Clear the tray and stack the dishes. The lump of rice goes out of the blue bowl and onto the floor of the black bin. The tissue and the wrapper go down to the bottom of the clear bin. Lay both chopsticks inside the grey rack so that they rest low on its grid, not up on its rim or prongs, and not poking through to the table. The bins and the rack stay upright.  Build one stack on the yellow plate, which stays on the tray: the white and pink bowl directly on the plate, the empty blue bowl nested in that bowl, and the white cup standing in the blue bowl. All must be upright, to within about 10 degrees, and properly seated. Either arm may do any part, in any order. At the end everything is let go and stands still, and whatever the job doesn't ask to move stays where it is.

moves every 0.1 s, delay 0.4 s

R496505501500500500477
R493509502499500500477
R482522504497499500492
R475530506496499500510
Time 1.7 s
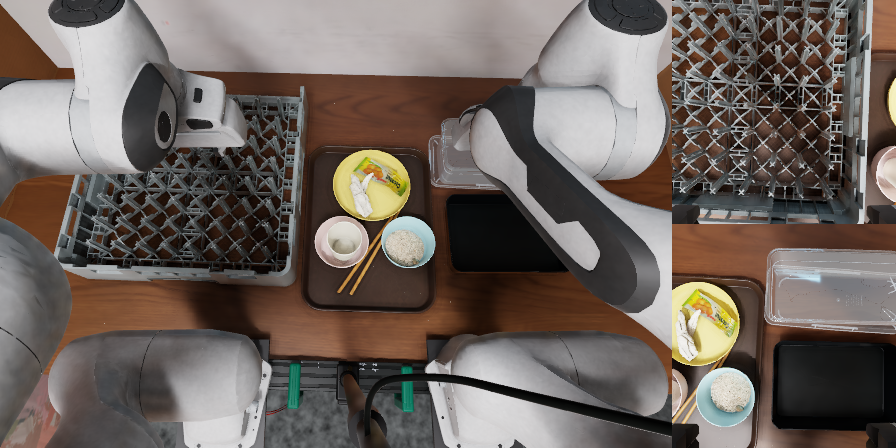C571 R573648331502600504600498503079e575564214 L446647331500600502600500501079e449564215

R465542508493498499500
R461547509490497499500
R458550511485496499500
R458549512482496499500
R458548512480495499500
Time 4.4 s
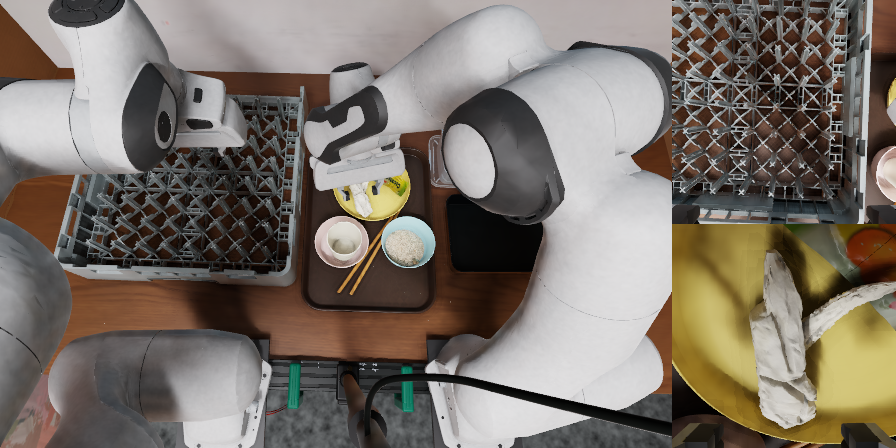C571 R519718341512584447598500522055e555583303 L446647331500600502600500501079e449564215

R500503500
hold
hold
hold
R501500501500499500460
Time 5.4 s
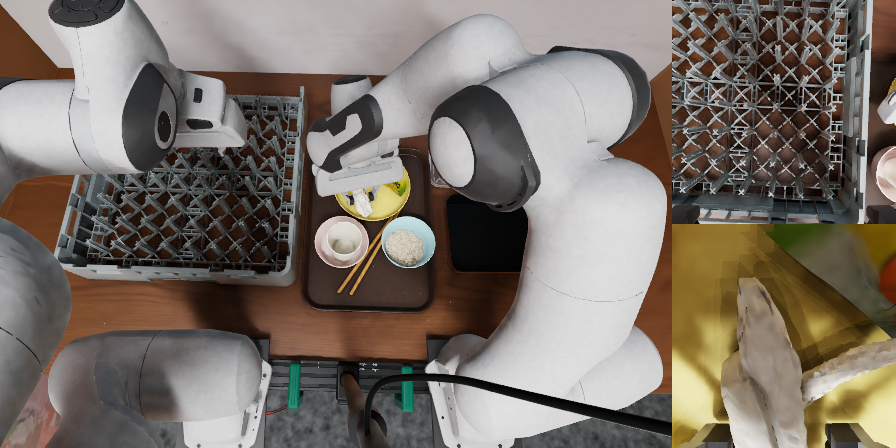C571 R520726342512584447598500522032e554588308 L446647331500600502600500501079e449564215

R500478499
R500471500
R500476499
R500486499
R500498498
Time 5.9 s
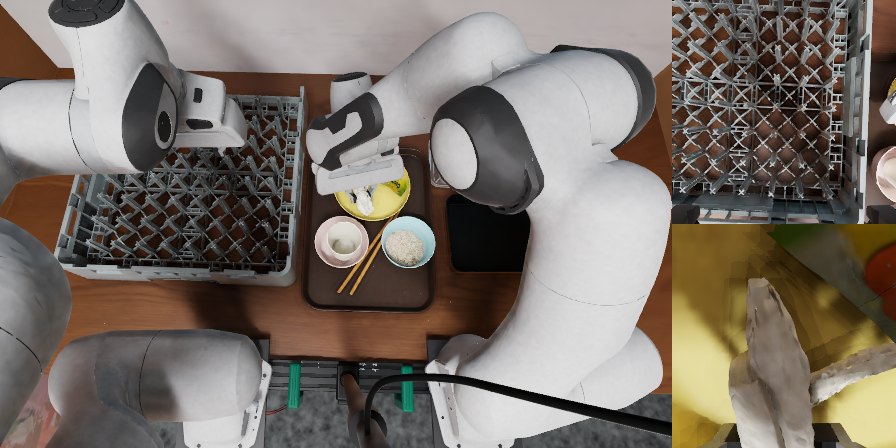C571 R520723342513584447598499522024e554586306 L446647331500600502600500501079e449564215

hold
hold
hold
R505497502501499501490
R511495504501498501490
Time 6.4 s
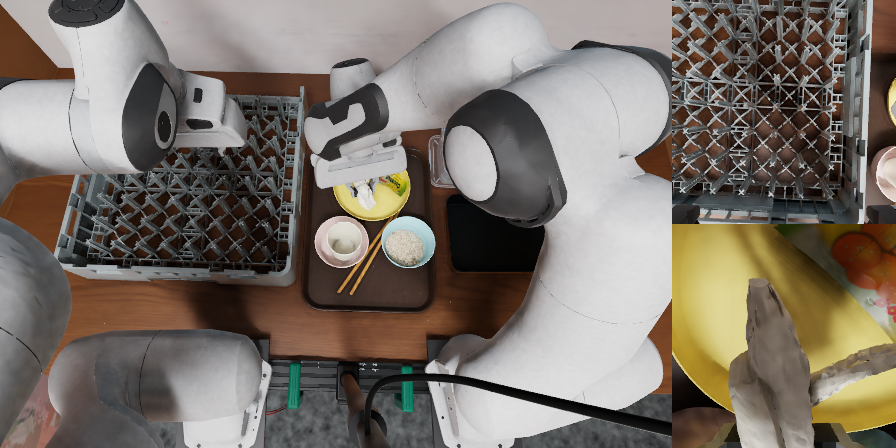C571 R520715342513584447598500522024e556581302 L446647331500600502600500501079e449564215

R526487508502495502490
R537482511502492503490
R550475515505485505490
R556472517506480507490
R557472517509474509490
R555474517510469511490
R549478515511468512490
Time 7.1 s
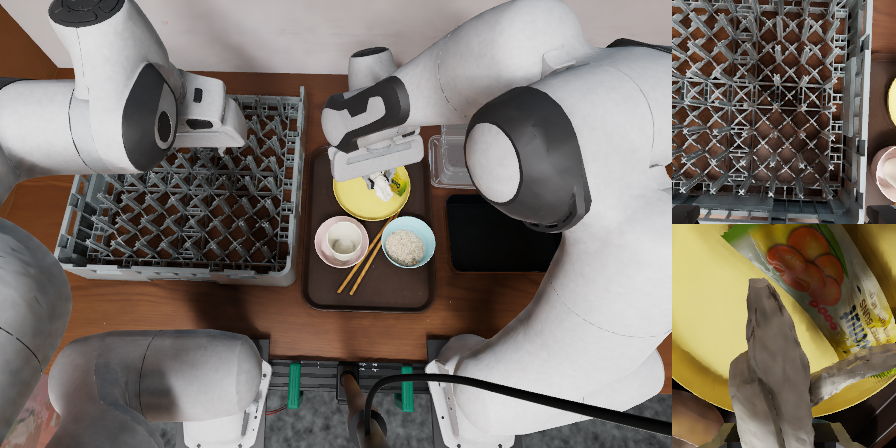C571 R532709346514586450595503532024e560576298 L446647331500600502600500501079e449564215

R545481513510469512490
R543485513509471511490
R543487513509473510490
R543494514508476509490
R543499514507478509490
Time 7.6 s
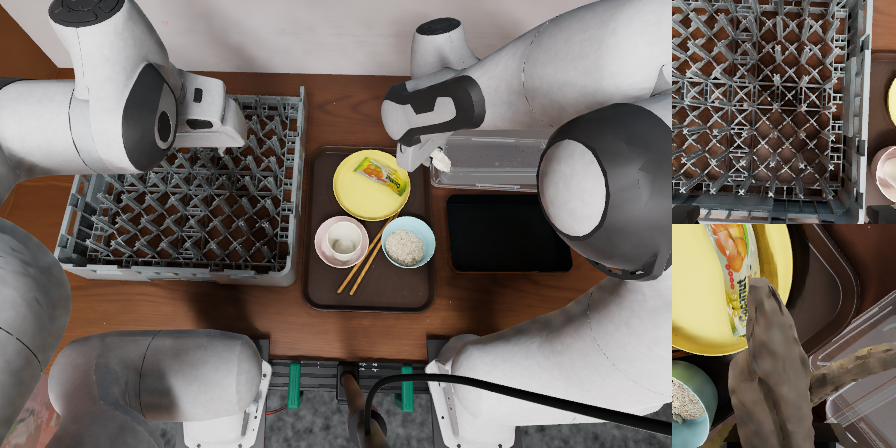C571 R559695356516595473564510576024e570566284 L446647331500600502600500501079e449564215

R540513513506481507490
R535523513505484506490
R523537509504487505490
R516543508504489505490
R507539505503493503490
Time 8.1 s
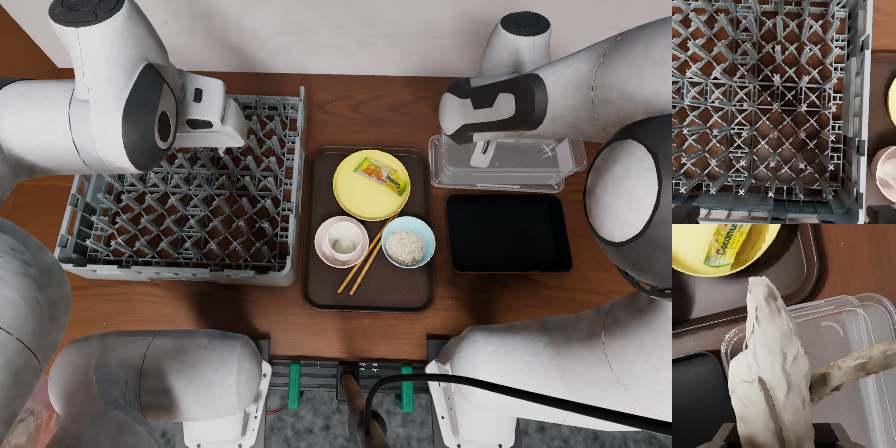C571 R582691363507599493522505598024e577564279 L446647331500600502600500501079e449564215

R502533503502496502490
R499519503
R499512502
R501505501
hold
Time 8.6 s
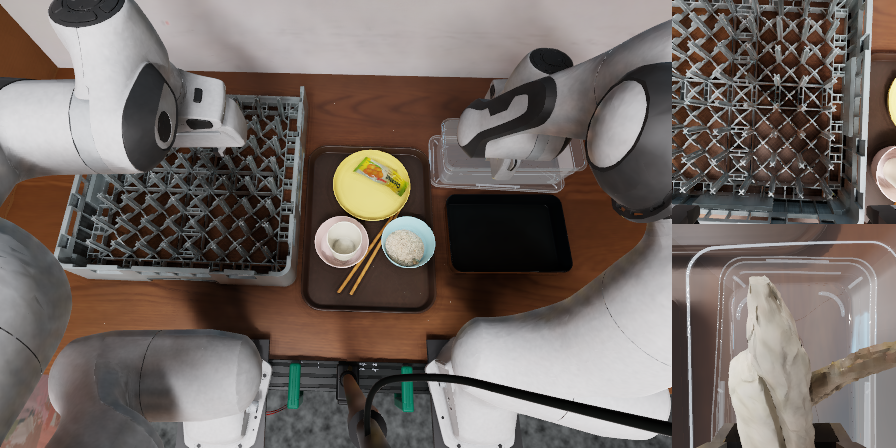C571 R592710366500600500502500600024e584571292 L446647331500600502600500501079e449564215

hold
hold
hold
R500500500500500500518
R500500500500500500518
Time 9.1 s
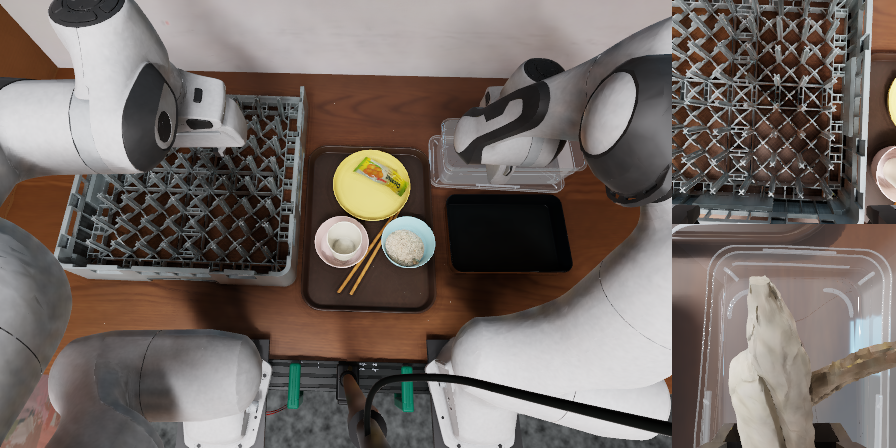C571 R591714367500600500501500600024e585574296 L446647331500600502600500501079e449564215

R500499500500500500518
hold
R500494500
R500489500
R499474499
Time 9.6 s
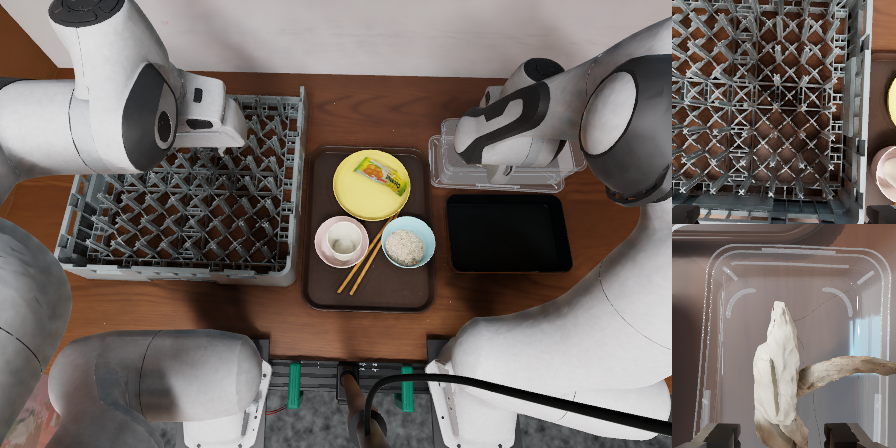C571 R591714367500600500501500600041e585574295 L446647331500600502600500501079e449564215

R497464498499501500500
R490458497499503500500
R484460497499505501500
R471473496500506501500
R464483495500507500500
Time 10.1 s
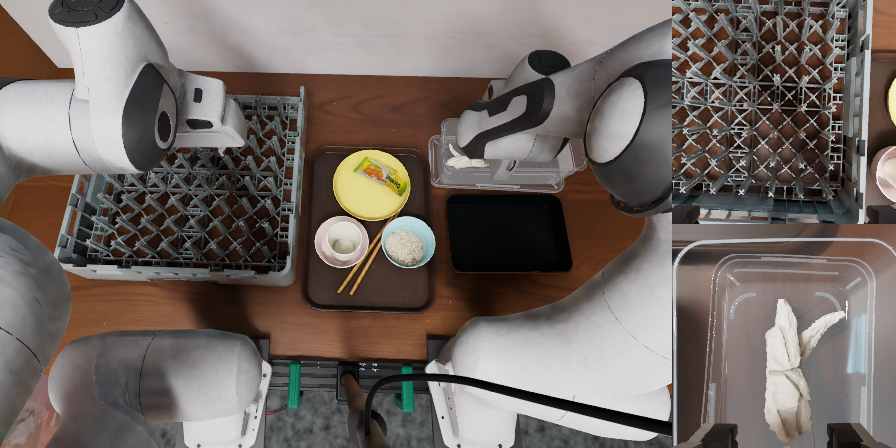C571 R591708367500600501501499600042e584571292 L446647331500600502600500501079e449564215

R451501494500512500500
R446510494500515500500
R443520495500517500500
R444525495500519500500
R445528496500517500500
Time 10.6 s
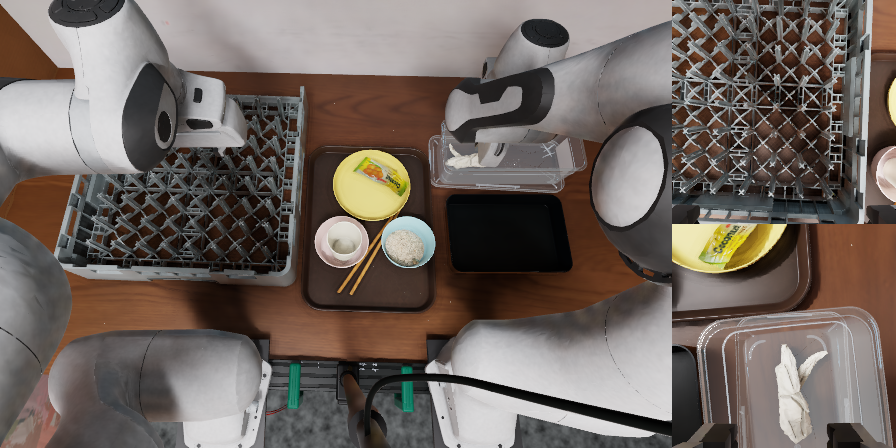C571 R578693366500600500513500599042e577564280 L446647331500600502600500501079e449564215

R446527496500515500500
R453524497500511500500
R458521498500508499500
R468517499500505499500
R473514499500503500500
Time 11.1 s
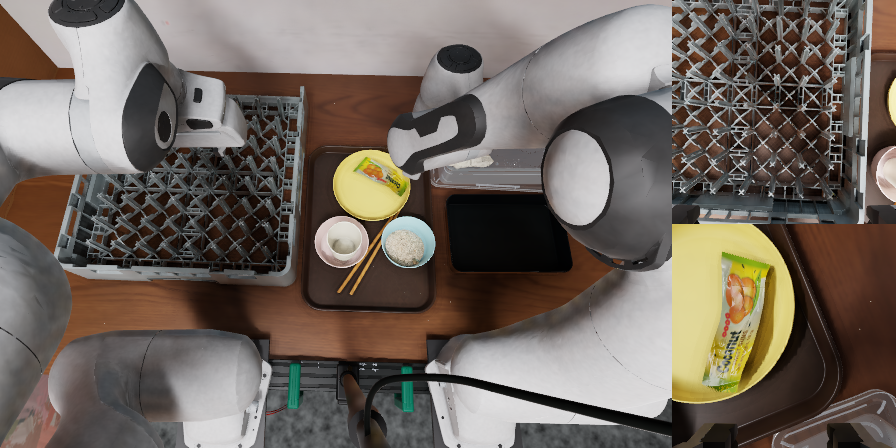C571 R549704362500600500543500590042e570568287 L446647331500600502600500501079e449564215

R484508500
R491505500
R496502500
R498501500
hold
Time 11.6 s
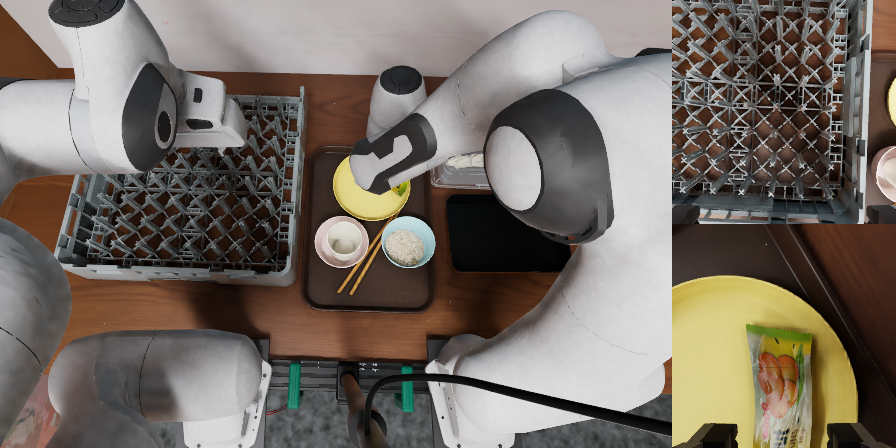C571 R530713361500600499553501585042e562574295 L446647331500600502600500501079e449564215

hold
hold
hold
R500506500500501500519
R500512500500502500519
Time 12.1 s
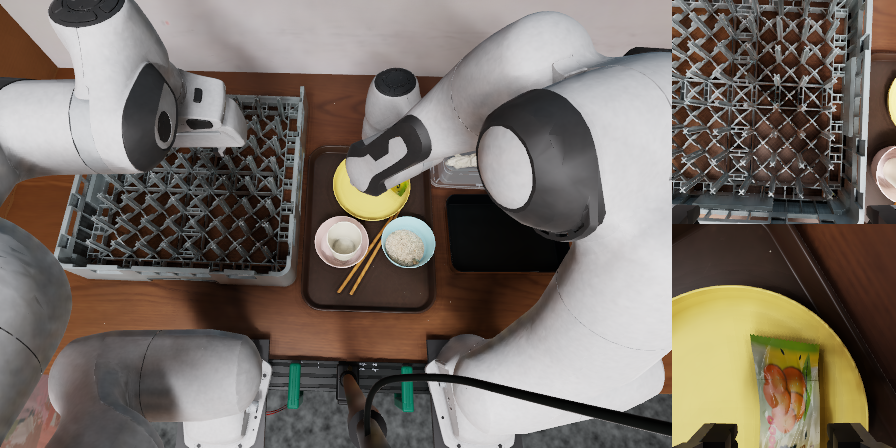C571 R529714361500600500553501585042e561575296 L446647331500600502600500501079e449564215

R500524500501502500511
R500530501501503500500
R497524497
R494514495
R494505494
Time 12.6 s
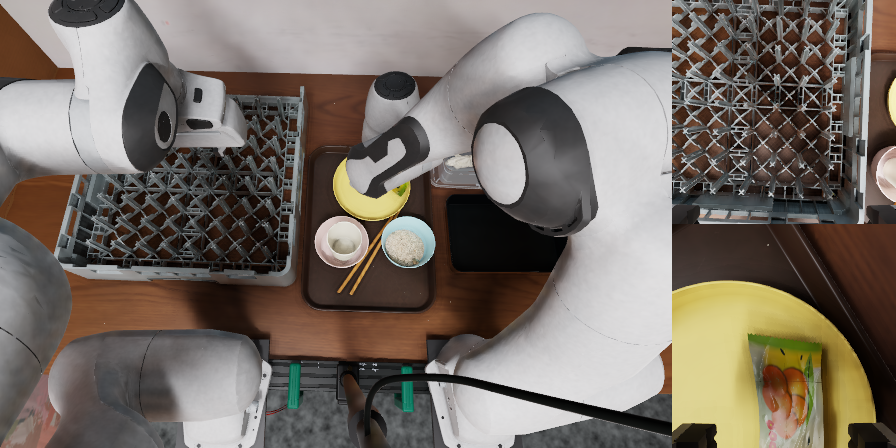C571 R529718360500600499555501584062e560576298 L446647331500600502600500501079e449564215

R497505495
R501505498
R501504500
hold
hold
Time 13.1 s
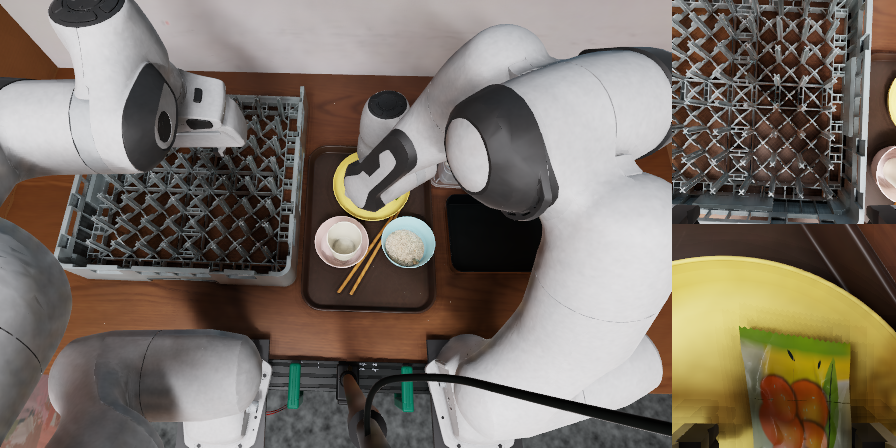C571 R527727358500600500556500583060e557582303 L446647331500600502600500501079e449564215

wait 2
R500500501500500500495
R500500501500500500495
R500500500500500500491
R500499499500500499491
R500498500500500500491
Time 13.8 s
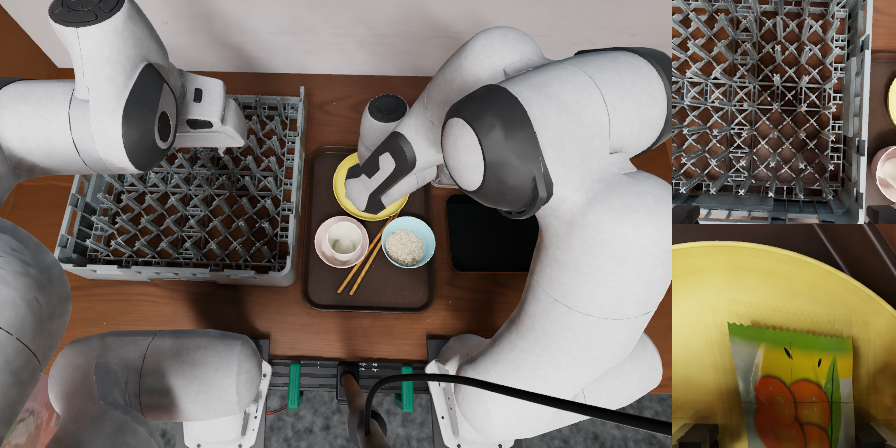C571 R527728358500600500556500583059e556583304 L446647331500600502600500501079e449564215

R500497499499500500491
R501496499499500500495
R501496499500500500491
R501500498499500500491
R501502498500500500491
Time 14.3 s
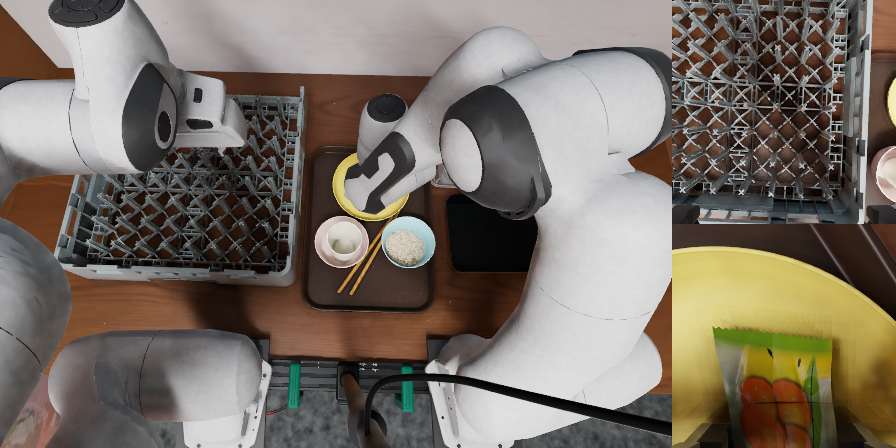C571 R527728358500600500556500583044e556583304 L446647331500600502600500501079e449564215

R501501498499500500491
R501504498499500500491
R501501498499500500495
R501497497499500500491
R501486498499500500491
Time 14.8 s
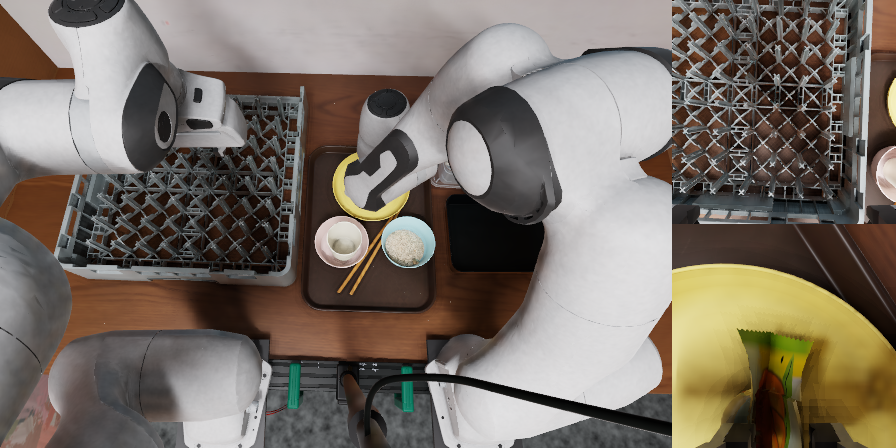C571 R527725359500600501556499583025e557581302 L446647331500600502600500501079e449564215

R501476498499500500495
R500473499500500500495
R500480498500500501495
R500493498500500501505
R501497500
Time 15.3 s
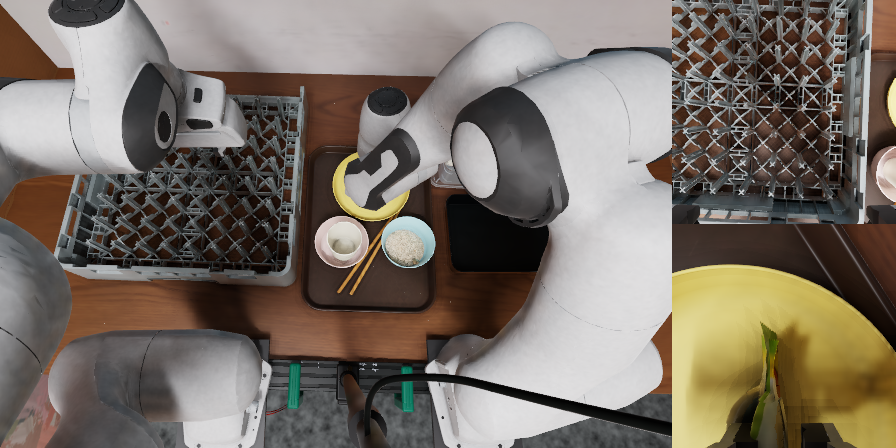C571 R527721358501600500556500583017e557579300 L446647331500600502600500501079e449564215

hold
hold
hold
R500493500 L500500500500500500460
R501487500 L500500500500500500460
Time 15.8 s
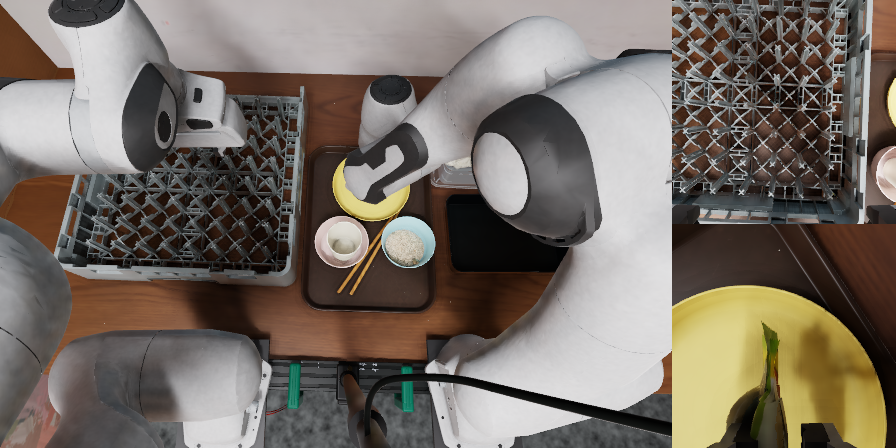C571 R527715358500600501557499583017e560574294 L446647331500600502600500501079e449564215

R506470500499498500500 L500500500500500500469
R510459500499497500500 L500500500500500500490
R525452501500495500500 L500500500500500500509
R536454502500494500500
R554467503499492501500 L505504498
R562477505499489501500 L509509497
R567491506500487501500 L522521492
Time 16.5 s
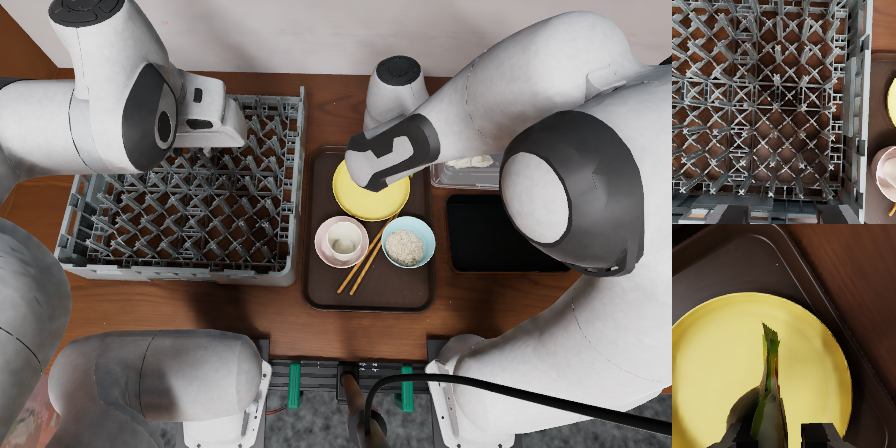C571 R530702359501600500553499585017e563568286 L446647331500600502600500501031e449564215

R568498506500485500500 L530530489
R568504506500485500500 L541541485500500499500
R568508507500485500500 L546545484500500498500
R568513508500485501500 L549548483500500497500
R567515509500486501500 L549548483500500497500
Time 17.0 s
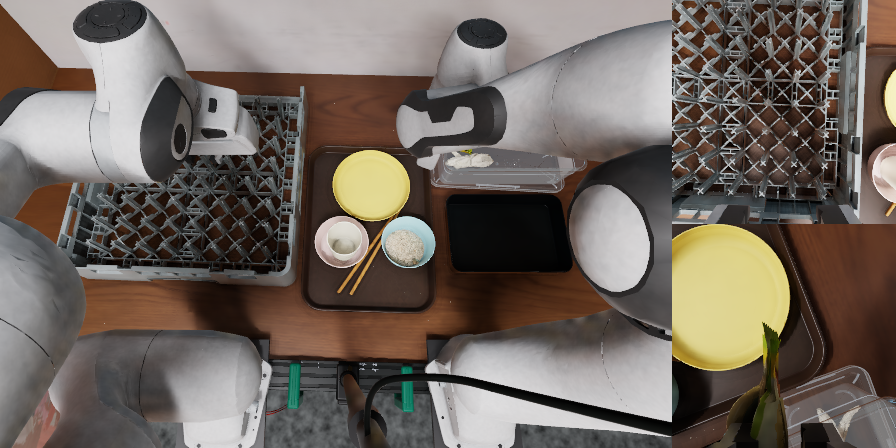C571 R560689362500600500536500593017e572562274 L452653329500600502600500500031e449564216

R565518509500489500500 L548548484500500497500
R563522508500491500500 L549548484500500497500
R552529507500493500500 L546544485
R544534506500495500500 L541540486500500498500
R523533504 L531530490
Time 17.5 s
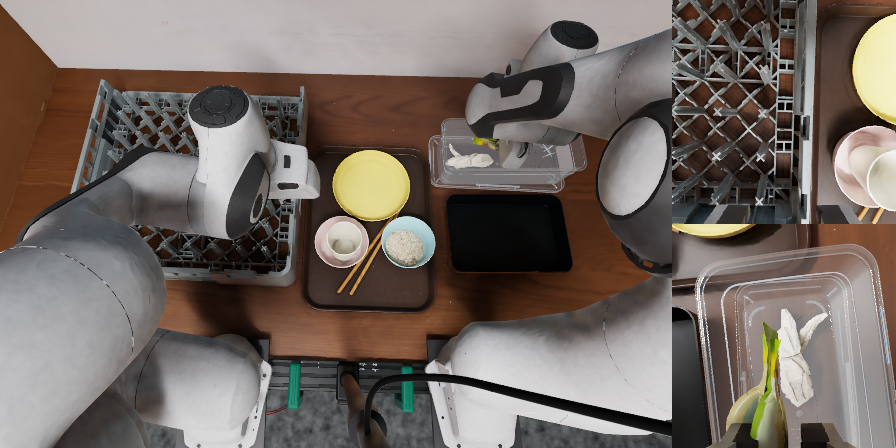C571 R595694366500600499510501599017e581565281 L476676320504600501600496500031e448561225

R510530503 L526525493
R501520502 L516515496
R501513501 L511510497
R501504501 L504503499
L502501500
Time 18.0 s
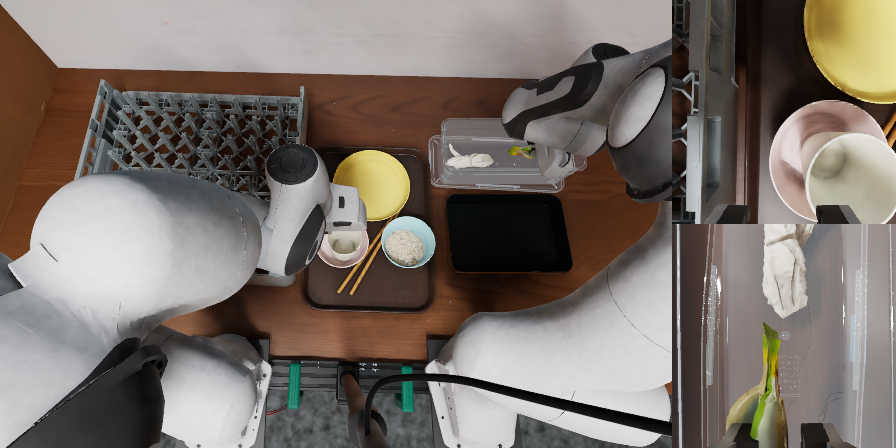C571 R617709368500600499501501600017e590574294 L496696313507600501600493499031e456558250

hold
hold
hold
R500500500500499500534 L500506500
R500500500500499500534 L501512500
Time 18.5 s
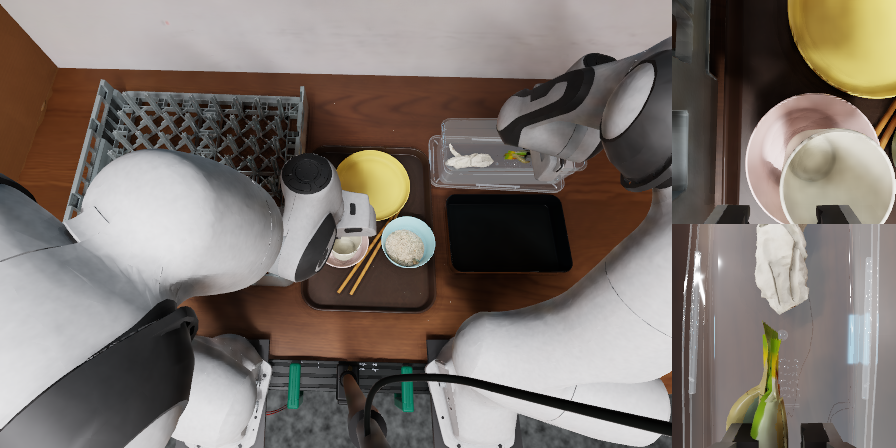C571 R617714368500600499501501600017e592577297 L500699312507600501600493499031e460559256

R500500500500500501524 L501521500
L502526501
R500494500 L501521501
R499488500 L501514502
R498472500 L501504502
R497462498
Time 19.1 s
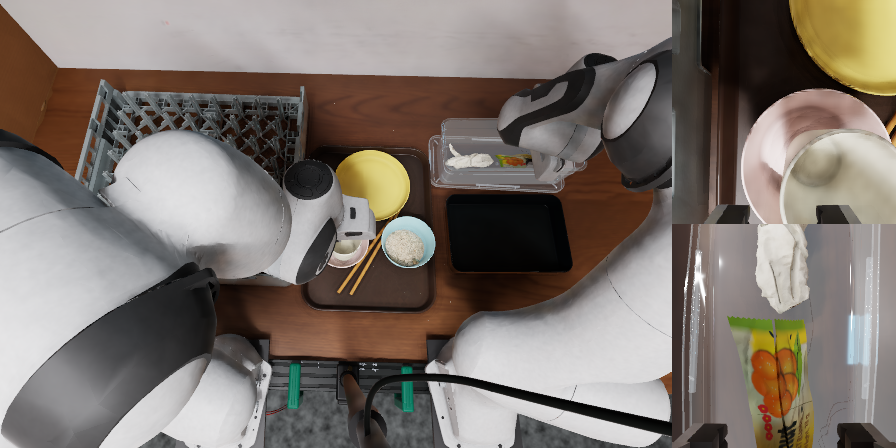C571 R617714368500600499500501600051e592576296 L500705312507600501600493499031e462560263

R491462496
R485470493
R485485494
R489491496
R496497498
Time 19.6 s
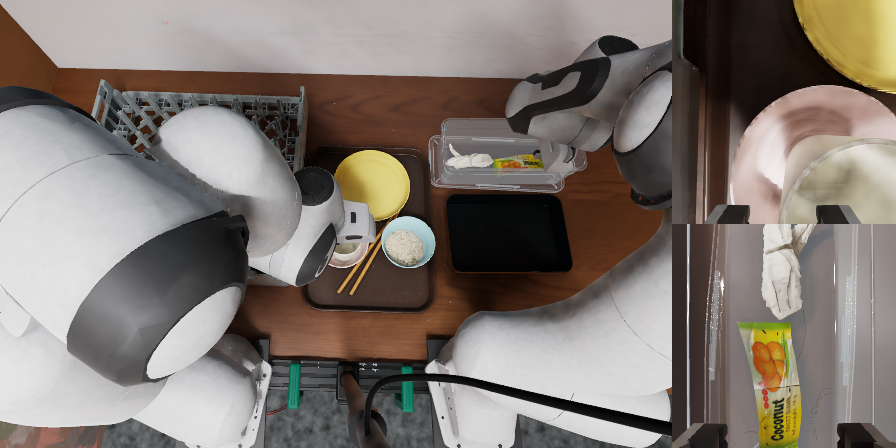C571 R617702369500600499500501600051e590571290 L501710312507600501600493499031e466563271

hold
hold
hold
hold
hold
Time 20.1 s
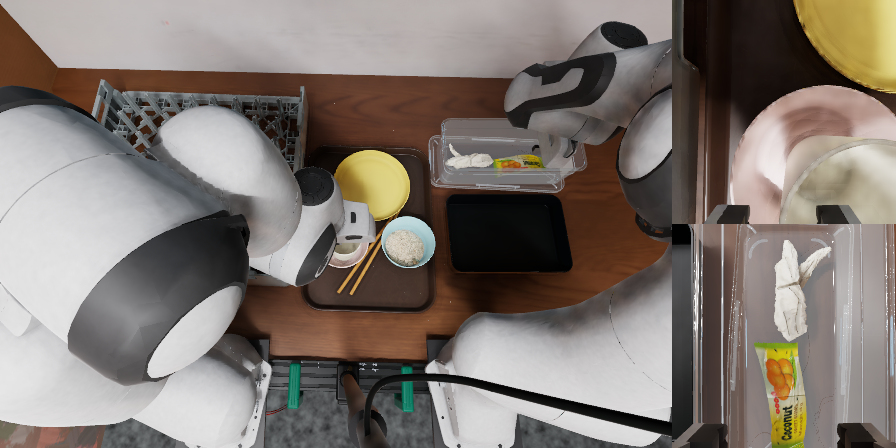C571 R612695367500600499500501600051e586567283 L501710312507600501600493499031e466563271

R500500500500500500480 L500500500500500500469
R500500500500500500480 L500500500500500500469
R500500500500500500494 L500500500500500500483
R500500500500500500509
hold
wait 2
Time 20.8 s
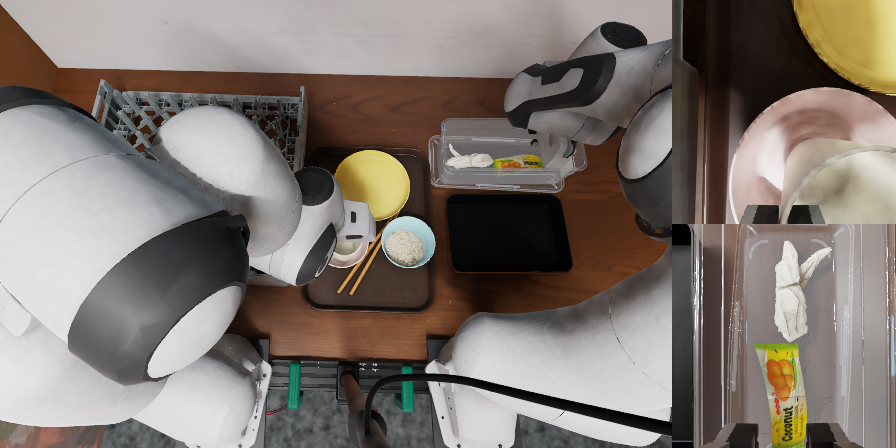C571 R612695367500600499500501600026e586567283 L501710312507600501600493499004e466563271

R495500498 L499500499
R489500495
R473500489500503500500 L499494499
R462500485500504500500 L499489499
R447500479498506500500 L500474500
R441499476497509501500 L500462501
R437499474496512501500 L494453502
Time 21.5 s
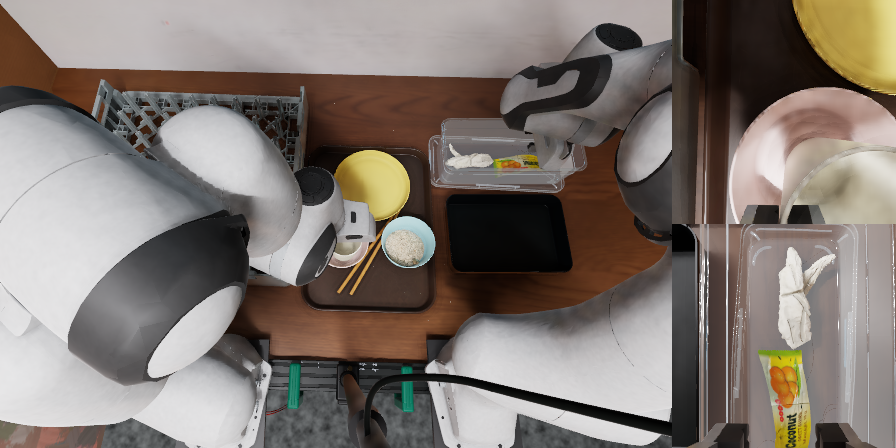C571 R608695365499600499501501600031e585566282 L501710312507600501600493499004e465562269

R437499474495515502500 L488452504
R437500474494518502500 L471460510
R437499474494519502500 L458468515
R437500474494519502500 L442480519
R437501474494519502500 L437487521
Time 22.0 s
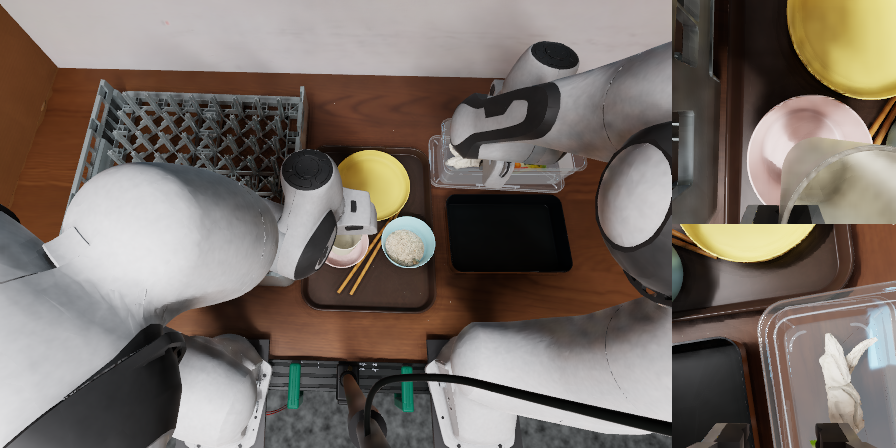C571 R580695353497600494518507598031e577562274 L499695312507600501600493499004e457558250

R438504475495516502500 L440492520
R438506475495514502500 L445494519
R443510477497511502500 L458495515
R448514480498507501500 L465495514
R462519486499505501500 L478497510
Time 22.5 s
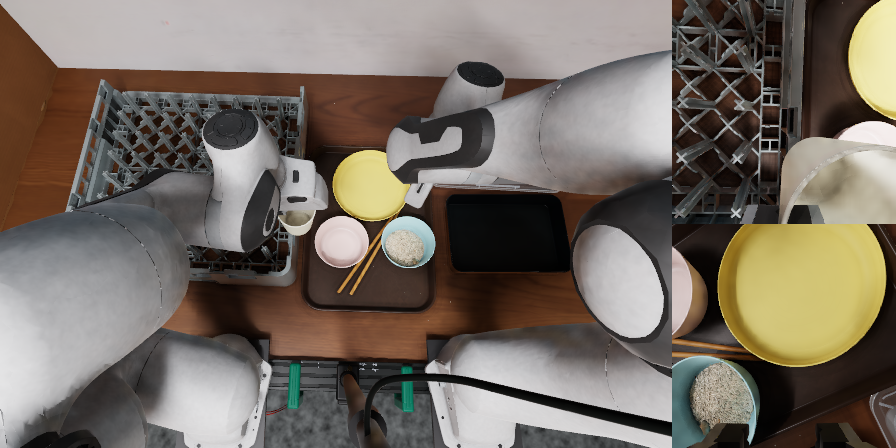C571 R547696339490598484549519585031e569560269 L474683320507600500600493500004e449559232

R472521491499504501500 L486497507
R487517498 L495498503
R494513500 L498498502
R499505501 L500498502
L500498502
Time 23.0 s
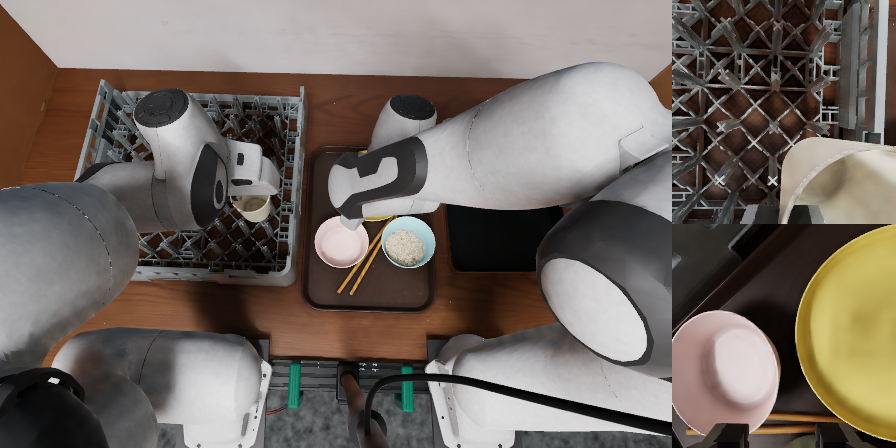C571 R521702327485597481561524575031e563562272 L455681326507600500600493500004e448558233

L500498502
hold
hold
hold
hold
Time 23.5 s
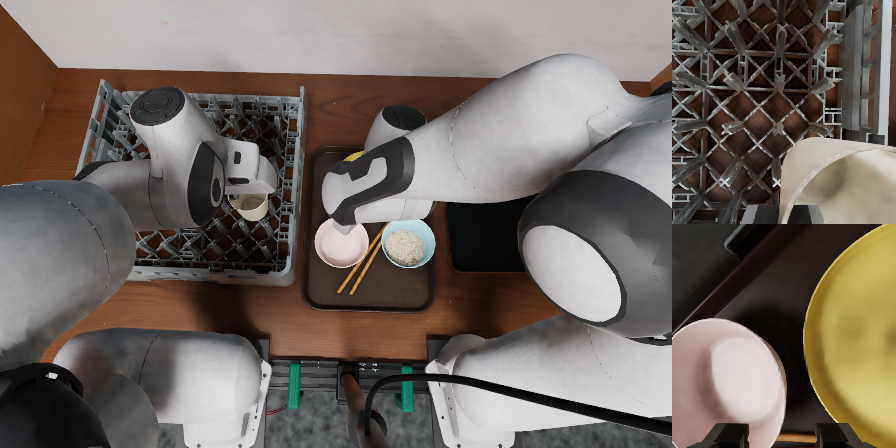C571 R519707327484597481562525574031e561564278 L454681326507600501600493499004e448558234

R499504500
R498508499
R497518497
R496525495
R495526495
R496522496
R497513499
R499509499
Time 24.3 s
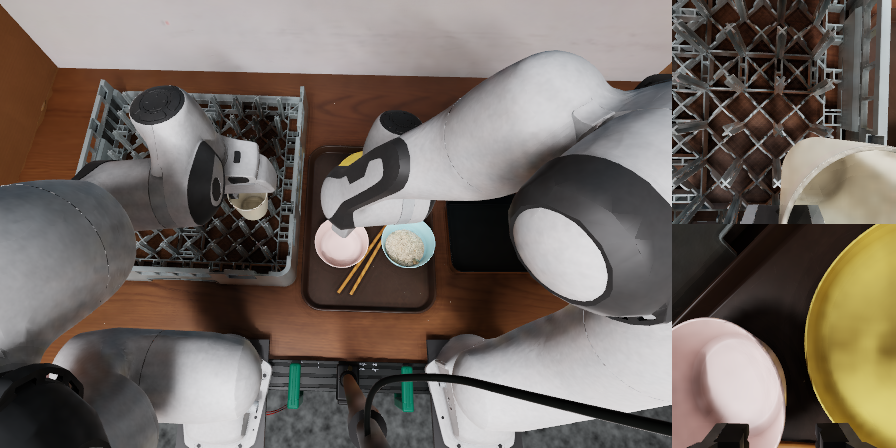C571 R518711326484597481562525574031e560566282 L454681327507600501600493499004e448558234

R499504500
hold
hold
hold
R501500500500500500469
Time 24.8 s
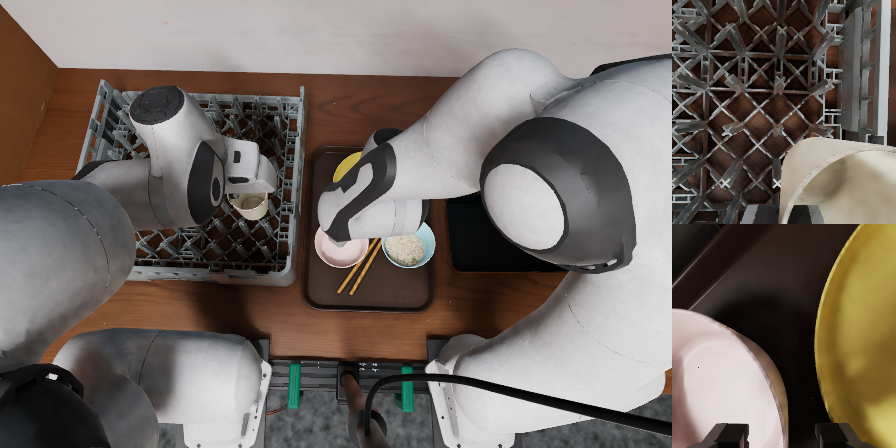C571 R517720324484597481562525574031e558571291 L454681327507600501600493499004e448558234

R501499500500500500469
R500499500500500500484
hold
hold
hold
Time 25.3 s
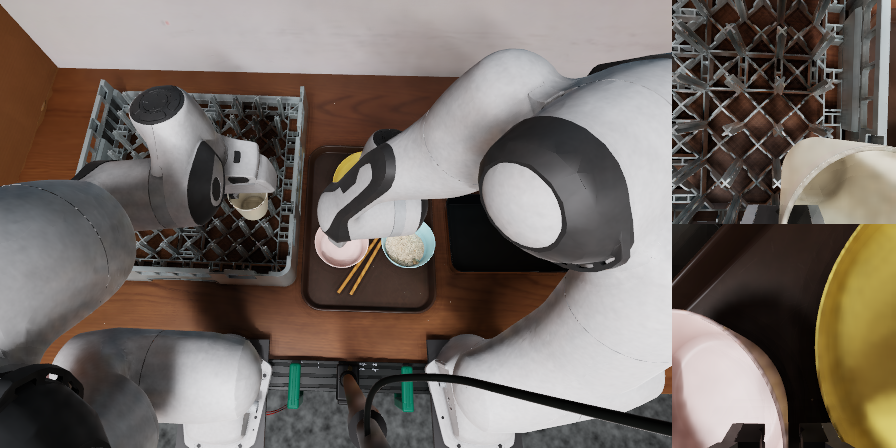C571 R517720324484597481562525574010e558572291 L454681327507600501600493499004e448558234

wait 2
R500495500
R500491500
R500481500
R500476500
R500480500
R500488499
R500498499
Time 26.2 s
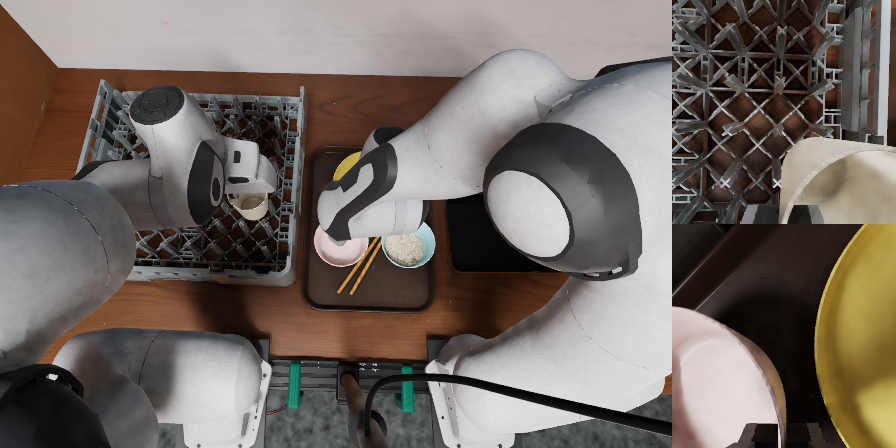C571 R517717324484597481562524575004e558570288 L454681327507600501600493499004e448558234

hold
hold
hold
hold
R503500506
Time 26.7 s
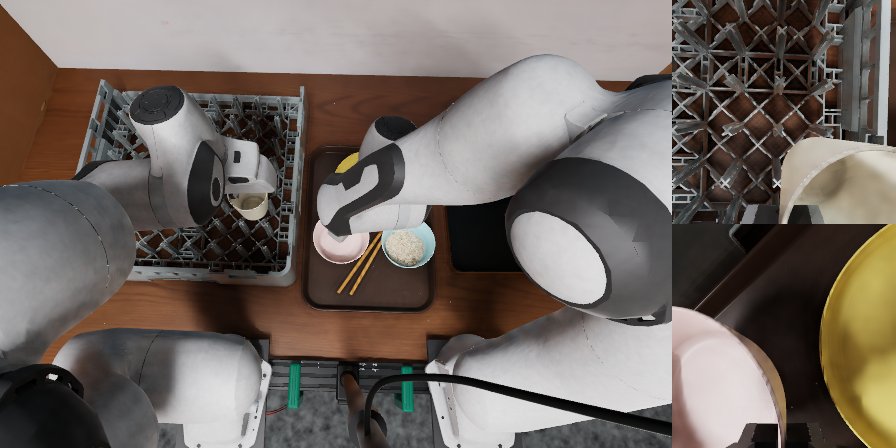C571 R517710324485597481562524574004e560566281 L454681327507600501600493499004e448558234

R506500512
R514500529
R520502540
R527503554
R529504559
R525506554
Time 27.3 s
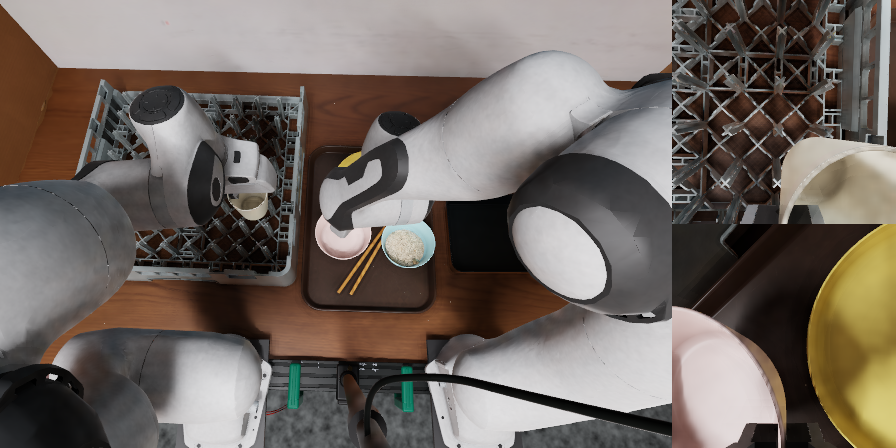C571 R518710328484597482562524574004e561566282 L454681327507600501600493499004e448558234

R521510545
R513515529
R509518520
R504516509
R501513505
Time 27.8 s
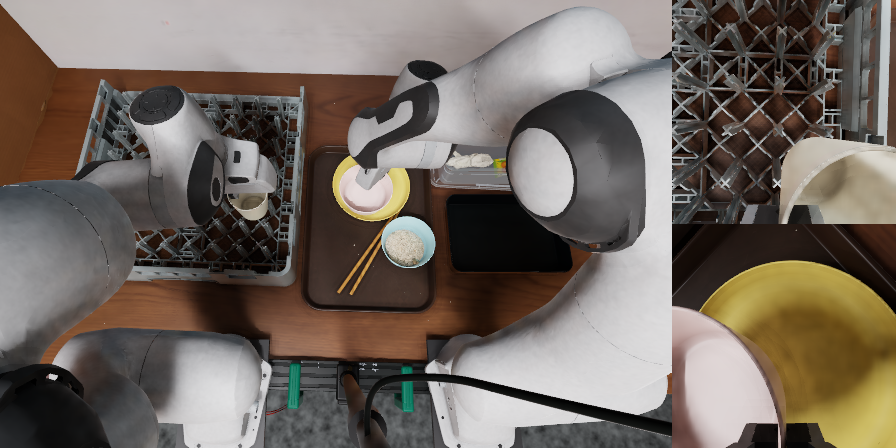C571 R531711354484597481562525574004e566572293 L454681327507600501600493499004e448558234

R500508501
R500507501
R500504501
R500503501
hold
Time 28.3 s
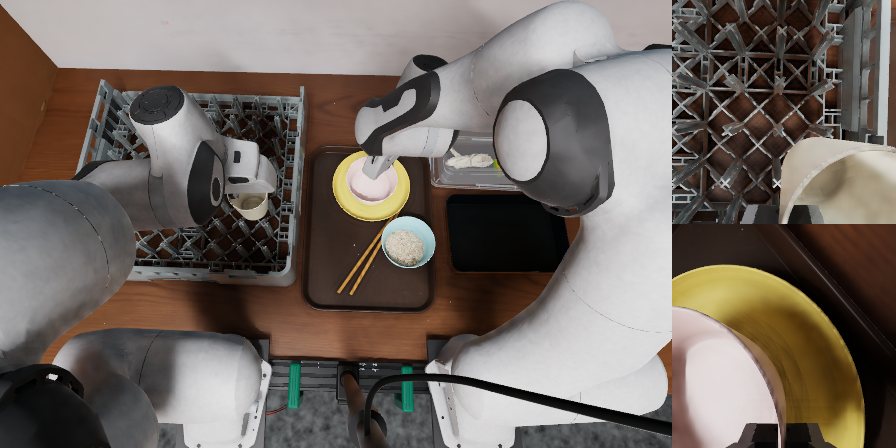C571 R534718361484597481562525574004e567578301 L454681327507600501600493499003e448558234

hold
hold
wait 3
R500500501500500499526
R500500501500500499526
R501495501500500500523
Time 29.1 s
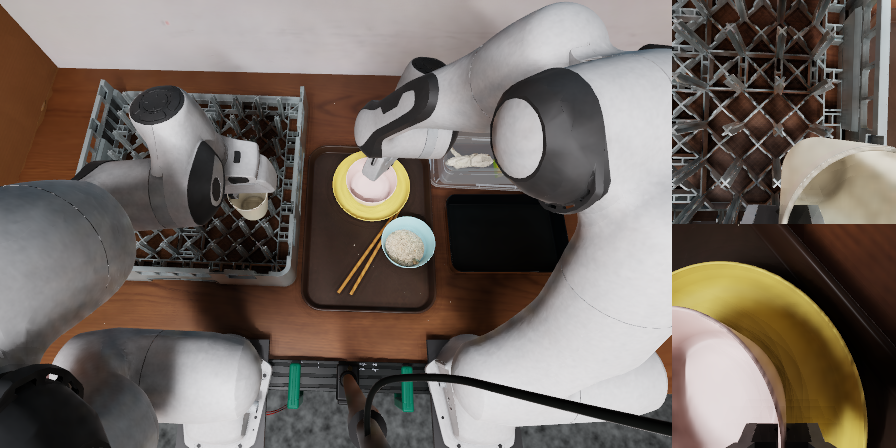C571 R534719361484597481562525574004e566579302 L454681327507600501600493499003e448558234

R502490501
R503481500499501499500
R502476498499502498500
R499479485498504495500
R497484473497506492500
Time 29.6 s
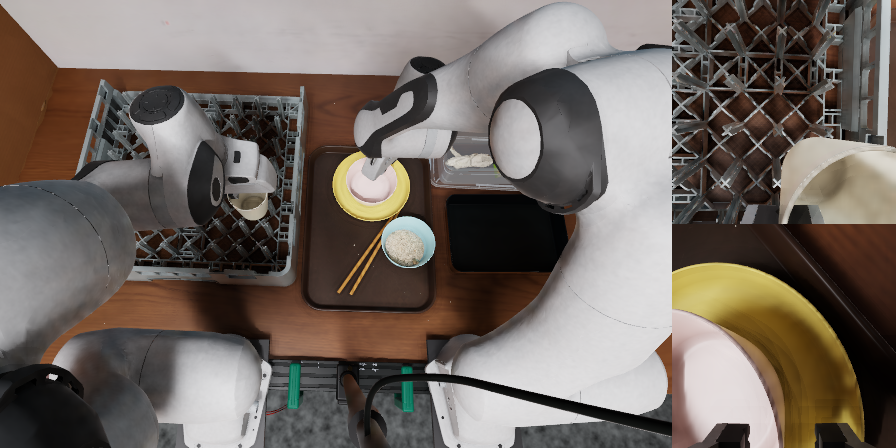C571 R535719362485597481562524574030e566578302 L454681327507600501600493499003e448558234

R495491462495509486500
R494493462494513483500
R494497464493515480500
R495499467492516479500
R495499466491517476500
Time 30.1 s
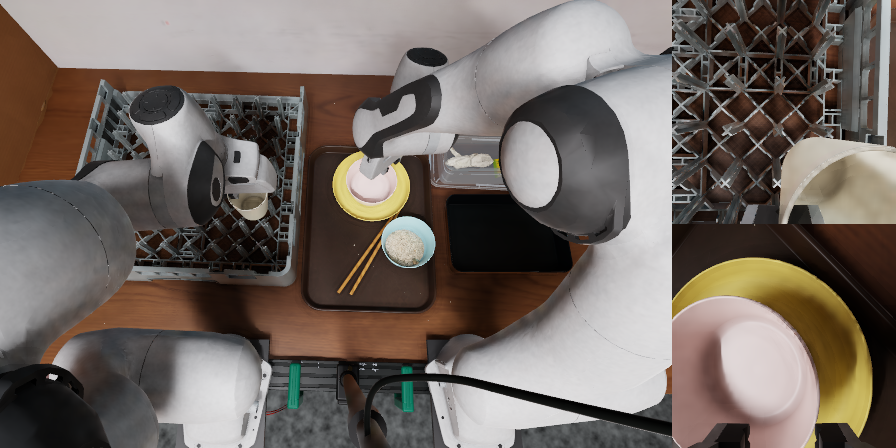C571 R534710355492597478570521568030e564572294 L454681327507600501600493499003e448558234

R494499464491518475500
R492500462492515478500
R492501461493513482500
R493500466496510488500
R493499470497506492500
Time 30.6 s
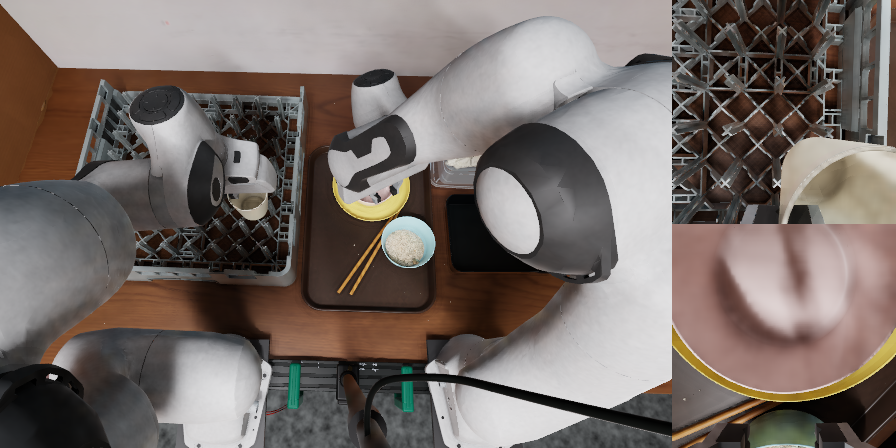C571 R532709335520591463591497542030e557570287 L454681327507600501600493499003e448558234

R495499479499504496500
R498498486499502498500
R499498495
R500499498
hold
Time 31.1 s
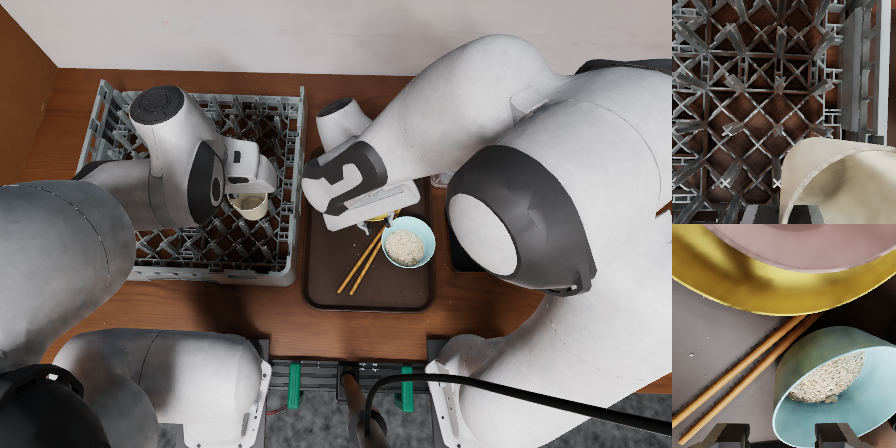C571 R528710318534580450594476526030e551571286 L454681327507600501600493499003e448558234

hold
R502505496
R504510492
R508520487
R510525484
R509520488
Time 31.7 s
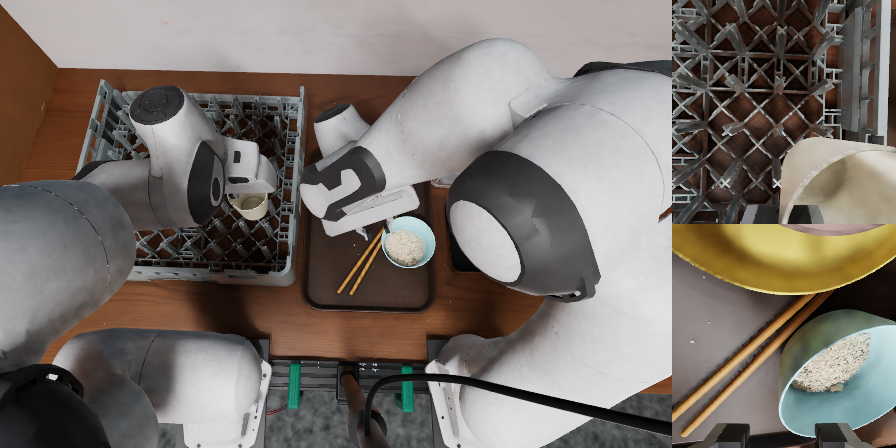C571 R528709316534579449594475525030e551571286 L454681327507600501600493499003e448558234

R506512493
R501502499
hold
hold
hold
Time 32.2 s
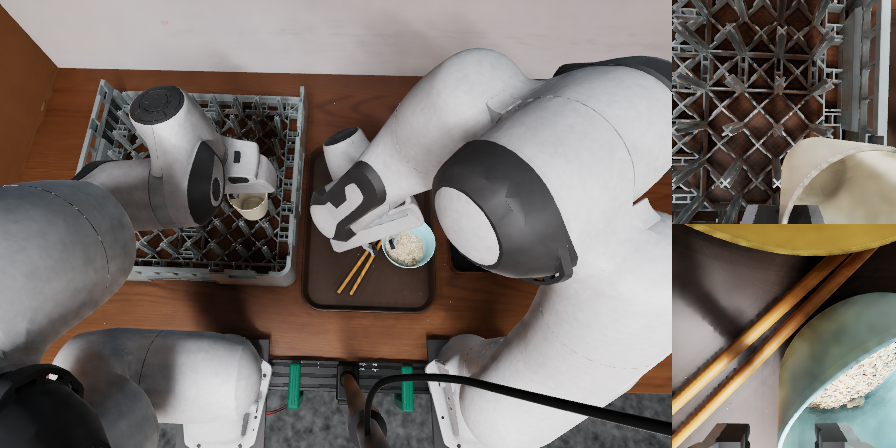C571 R532719309534579449594476525030e549573289 L454681327507600501600493499003e448558234

R500500499500500500469
R501500499500500500469
R501500500500500500485
hold
R500493501
R500486500
